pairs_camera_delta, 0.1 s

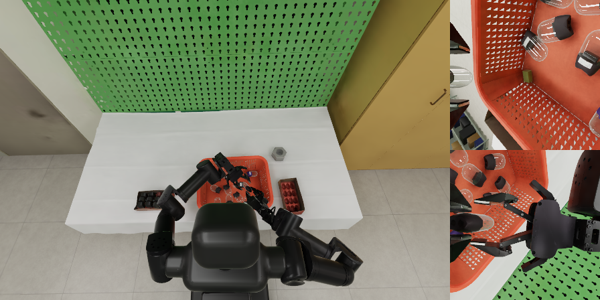R 137 224 1248, -37 -49 79, 71 -70 -10, 24. L 112 196 1290, 61 68 40, 74 -67 1, 52. Camera 1403, -2 -53 -85

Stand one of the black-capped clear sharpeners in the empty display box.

R: rotation rx=+0.0 ry=+0.0 rz=-0.1 grip=-24 | L: position x=-12 y=-12 z=-6 rotation rx=+0.0 ry=-0.1 rz=+0.0 grip=+1
